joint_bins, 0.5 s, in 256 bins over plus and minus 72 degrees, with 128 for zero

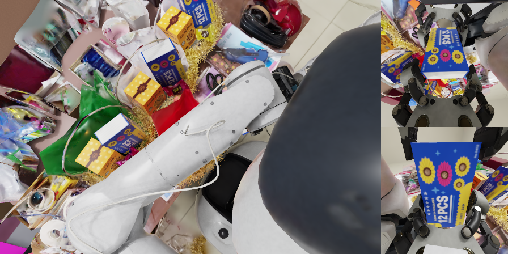R joints 81 -2 -148 -125 -61 9 -50, 179 -149 229, 47 88 -6, 88 -46 7, 103. L joints -2 -93 -6 -106 6 -10 -87, 187 -125 294, -5 -14 -99, -89 46 -3, 104. Camera 219 69 975, 9 -12 -99, -82 -58 0

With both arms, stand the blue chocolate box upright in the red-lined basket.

126 150 126 136 123 132 119 204 102 116 139 137 106 123 128 207
